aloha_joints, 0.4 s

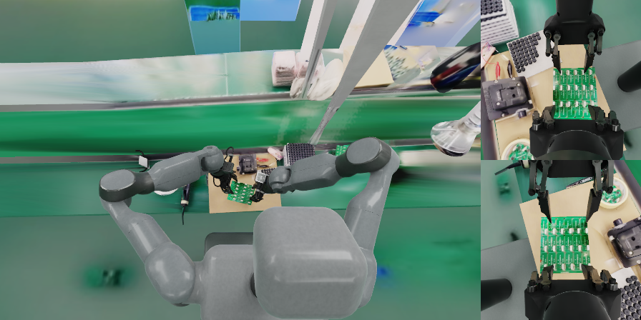R joints 40 69 -114 106 94 -19 4, 385 3 77, 8 34 -94, 97 -24 0, 54. L joints -17 -47 77 -95 -23 27 50, 408 87 103, -8 -33 -94, -97 24 0, 65. Camera 5 60 1358, 40 0 -92, 0 -100 0
[-0.301, -0.828, 1.339, -1.657, -0.410, 0.469, 0.865, 0.72, 0.698, 1.200, -1.991, 1.842, 1.642, -0.337, 0.067, 0.61]

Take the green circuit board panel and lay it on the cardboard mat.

[-0.266, -0.865, 1.348, -1.634, -0.405, 0.482, 0.828, 0.72, 0.698, 1.200, -1.991, 1.842, 1.643, -0.337, 0.067, 0.48]
